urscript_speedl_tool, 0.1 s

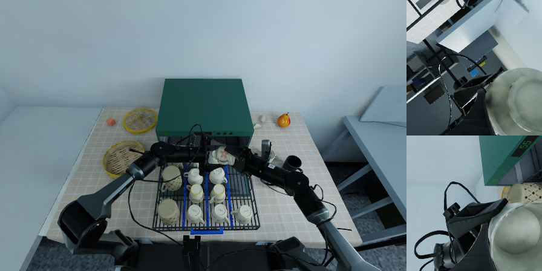R 104 552 352, -77 24 59, 25 97 -8, 67. L 76 559 357, 95 28 16, 5 -62 78, 64. Camera 897, 1 78 62, 100 -2 0

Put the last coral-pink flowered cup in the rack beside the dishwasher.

speedl(in_tool([0.000, 0.000, 0.000, 0.00, 0.00, 0.00]), a=5) # right
rq_move(31) # right
speedl(in_tool([0.006, 0.007, -0.010, 0.00, 0.00, 0.00]), a=5) # left
rq_move(126) # left
